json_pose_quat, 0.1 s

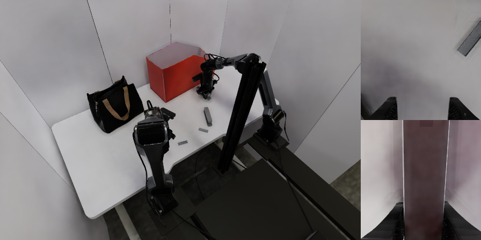R 400 -232 21, -5 -3 -100, 10 -99 2, 27. L 241 151 87, 8 -23 -97, -93 -37 1, 39. Camera -331 437 992, 53 -35 -78, -55 -84 0
{"right": {"position": [0.400, -0.232, 0.021], "rotation": [0.013, 0.998, 0.049, -0.025], "gripper": 0.027}, "left": {"position": [0.241, 0.151, 0.087], "rotation": [0.072, 0.822, -0.556, 0.099], "gripper": 0.039}}

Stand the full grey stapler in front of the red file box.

{"right": {"position": [0.417, -0.228, 0.023], "rotation": [0.000, 0.999, 0.048, 0.009], "gripper": 0.000}, "left": {"rotation": [0.072, 0.822, -0.557, 0.099], "gripper": 0.040}}
